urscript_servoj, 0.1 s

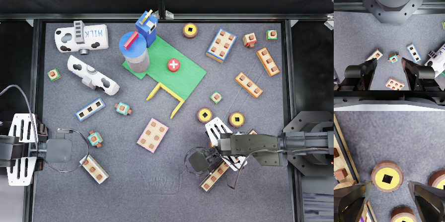R joints 1 0 38 -2 48 -30, 1 -174 32, 1 1 -100, 84 54 2, 54. L joints -6 -36 37 0 88 -5, -10 303 193, 0 -1 -100, 100 0 0, 53. Camera 2 -9 844, 12 0 -99, 0 -100 0
servoj([0.0244, -0.0046, 0.6704, -0.0408, 0.8393, -0.5239]) # right
rq_move(2) # right
servoj([-0.1004, -0.6217, 0.6477, 0.0061, 1.5345, -0.0853]) # left
rq_move(4) # left

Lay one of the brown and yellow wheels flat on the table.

servoj([0.0307, 0.0168, 0.6877, -0.0355, 0.8177, -0.5150]) # right
rq_move(0) # right
rq_move(2) # left
